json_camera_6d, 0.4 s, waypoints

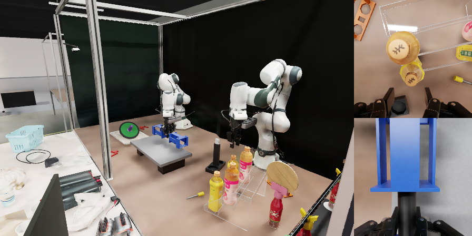R -64 142 1578, 1 96 28, -78 18 -60, 27. L 332 155 1140, 0 96 28, -75 18 -63, 52. Camera 755, 0 -96 -28
{"right": {"position": [-0.064, 0.142, 1.578], "rotation": [0.622, 0.215, -0.753, -0.783, 0.179, -0.596], "gripper": 0.027}, "left": {"position": [0.332, 0.155, 1.140], "rotation": [0.660, 0.211, -0.721, -0.751, 0.184, -0.634], "gripper": 0.052}}

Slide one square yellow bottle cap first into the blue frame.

{"right": {"position": [-0.074, 0.159, 1.574], "rotation": [0.593, 0.209, -0.777, -0.805, 0.162, -0.571], "gripper": 0.000}, "left": {"position": [0.332, 0.155, 1.140], "rotation": [0.662, 0.209, -0.720, -0.749, 0.184, -0.636], "gripper": 0.052}}
